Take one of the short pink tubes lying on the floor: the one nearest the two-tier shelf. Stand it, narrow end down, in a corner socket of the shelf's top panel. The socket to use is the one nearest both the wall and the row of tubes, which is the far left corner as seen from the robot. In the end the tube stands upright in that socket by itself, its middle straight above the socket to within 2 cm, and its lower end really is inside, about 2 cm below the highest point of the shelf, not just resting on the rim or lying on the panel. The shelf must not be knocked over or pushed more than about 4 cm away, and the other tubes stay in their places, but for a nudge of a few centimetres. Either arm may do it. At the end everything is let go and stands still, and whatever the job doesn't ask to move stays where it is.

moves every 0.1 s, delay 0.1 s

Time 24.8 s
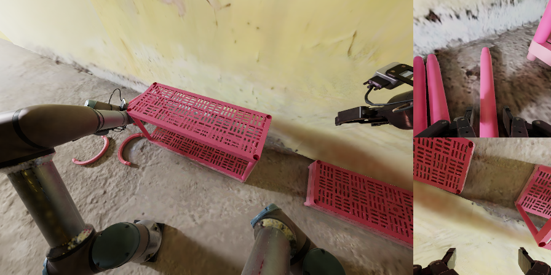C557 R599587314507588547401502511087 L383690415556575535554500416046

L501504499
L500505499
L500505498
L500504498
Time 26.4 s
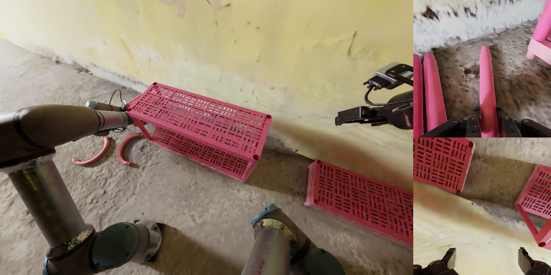C557 R599587314507588547401502511087 L383691414557575535553499415024

hold
hold
hold
hold
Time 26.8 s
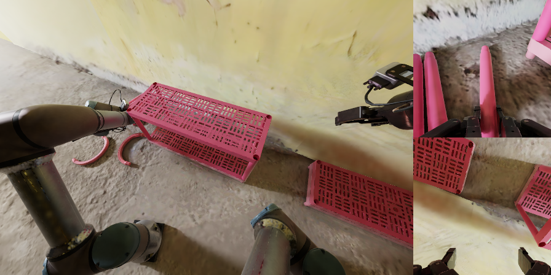C557 R599587314507588547401502511087 L383691414556575535553499416024

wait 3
L501493500
L501486501
L491470502
L480455503
L471438505
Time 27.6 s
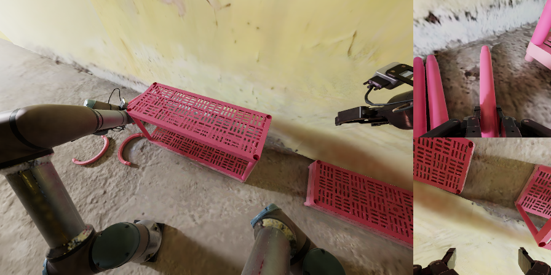C557 R599587314507588547401502511087 L382688414556575535553499415024

L464426505
L465417505
L473434504
L476431504
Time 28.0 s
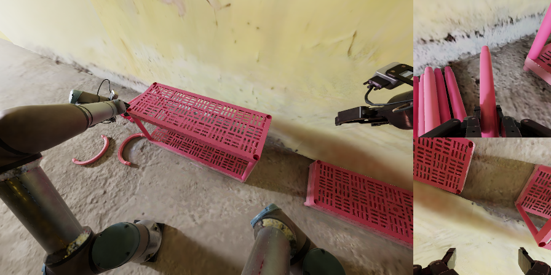C557 R599587314507588547401502511087 L375672416556575535553499415024

L481427504
L483418504501501500490
L488411504504505503490
L492430502504505503490
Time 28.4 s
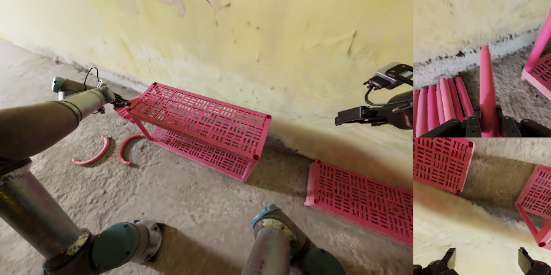C557 R599587314507588547401502511087 L370654417557575535553499415024

L496428502507509506490
L501433501511513509490
L504434501514517511490
L508436501516521513490
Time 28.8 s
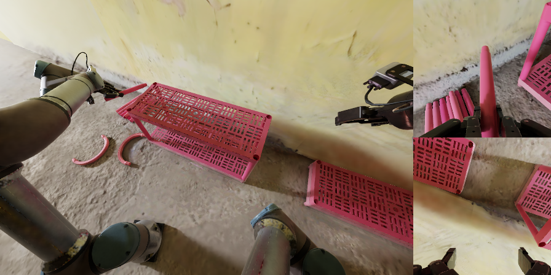C557 R599587314507588547401502511087 L368637417556575535547507412024

L511440501518523514490
L513443501518524515490
L515445501519524515490
L517447501519524515490
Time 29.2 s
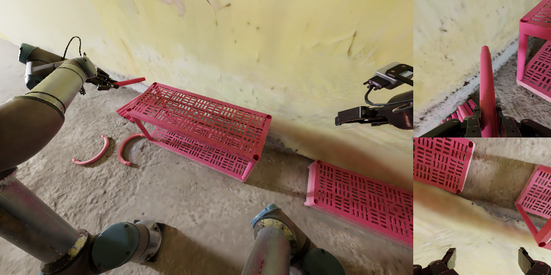C557 R599587314507588547401502511087 L370622418554576536529524407024

L519448500519524515490
L521450500519524515490
L523451500519524516490
L525453500519524516490
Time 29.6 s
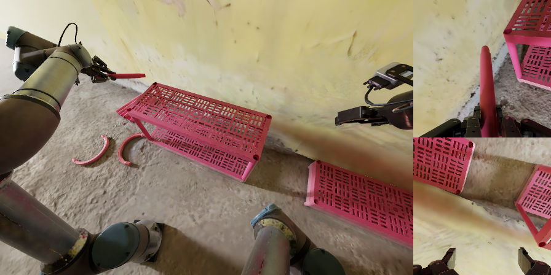C557 R599587314507588547401502511087 L374609418552577538506541409024

L526454499519524516490
L527456499519524515490
L528457499519524515490
L529458498519525515490
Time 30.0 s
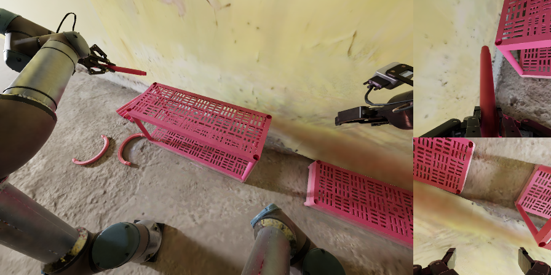C557 R599587314507588547401502511087 L380598418550577540482554418024

L530460498519525515490
L531461498519525516490
L531463498519524516490
L532464498519524516490
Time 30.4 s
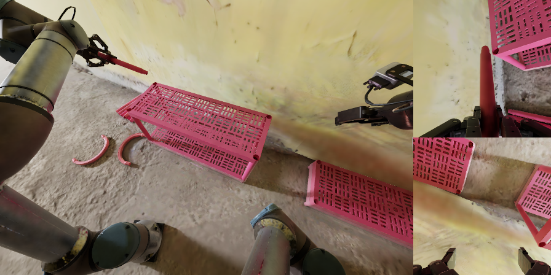C557 R599587314507588547401502511087 L387589417549576542459563434024

L532466498519524515490
L533467497519524515490
L533469497519524515490
L533471497520524515490
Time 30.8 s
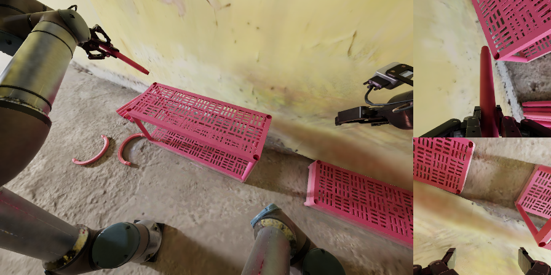C557 R599587314507588547401502511087 L395581416548576545440565454024

L533473497520524515490
L533476496519524515490
L533477496519524516490
L530481496518523515490
